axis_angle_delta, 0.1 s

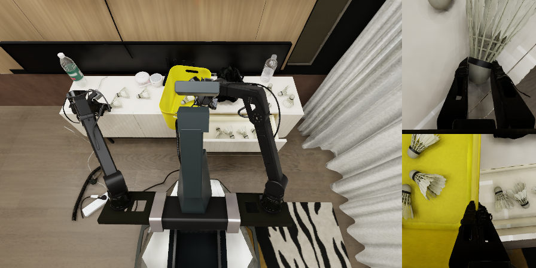R 399 -43 184, 57 -3 -82, -14 -99 -6, 3. L 490 538 15, 56 -52 -64, -69 -73 -1, 23. Camera -198 -29 950, 48 1 -88, 2 -100 0

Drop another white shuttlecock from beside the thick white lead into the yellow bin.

right position: 0.0 0.0 0.0; gripper: 0.0
left position: 0.2 -0.9 2.7; rotation: -0.43 0.90 0.08 0.6; gripper: 0.0
